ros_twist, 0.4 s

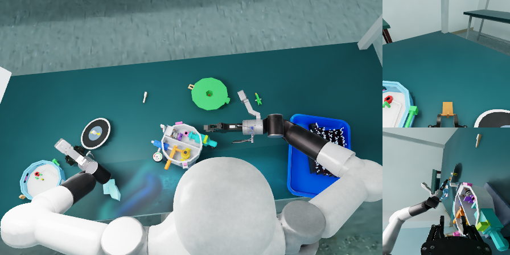R 410 -41 188, 15 96 -23, 13 -25 -96, 34. L 412 566 46, 56 67 -50, 77 -64 0, 25. Camera 8 51 1260, 36 -2 -93, -9 -100 -1

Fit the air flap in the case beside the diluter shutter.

right_twist: {linear: {x: 0.000, y: 0.000, z: 0.000}, angular: {x: 0.00, y: 0.00, z: 0.00}}
right_gripper: {position: 0.034}
left_twist: {linear: {x: 0.004, y: 0.004, z: -0.012}, angular: {x: 0.00, y: 0.00, z: 0.00}}
left_gripper: {position: 0.025}
